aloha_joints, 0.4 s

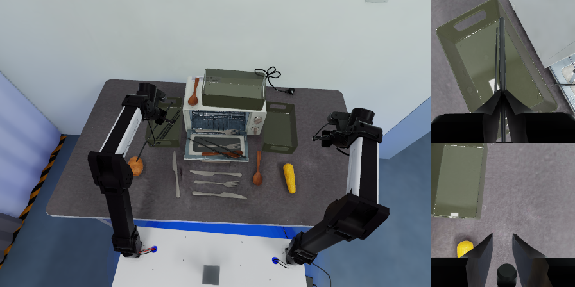R joints -20 96 93 -59 -10 -18, 390 -421 208, 49 0 -87, -2 -100 0, 24. L joints -4 119 111 -55 3 20, 507 254 153, 45 -10 -89, -40 -91 -11, 5. Camera -90 8 939, 52 0 -85, 4 -100 2
[-0.077, 2.071, 1.945, -0.958, 0.056, 0.353, 0.06, -0.358, 1.673, 1.617, -1.023, -0.167, -0.314, 0.27]

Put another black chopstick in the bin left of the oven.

[-0.055, 2.433, 2.463, -1.154, 0.081, 0.363, 0.00, -0.358, 1.673, 1.617, -1.023, -0.167, -0.314, 0.27]
